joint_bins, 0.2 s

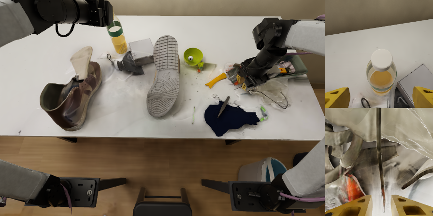R joints 1 118 84 -55 0 70, 381 -300 24, 1 0 -100, -93 -37 -1, 16. L joints -11 102 85 -19 -1 -1, 509 209 221, 79 -15 -59, -18 -98 1, 58. Camera 57 2 542, 39 1 -92, 2 -100 -1

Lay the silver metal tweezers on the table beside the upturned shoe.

128 128 129 128 128 128 43 128 128 128 128 128 128 157
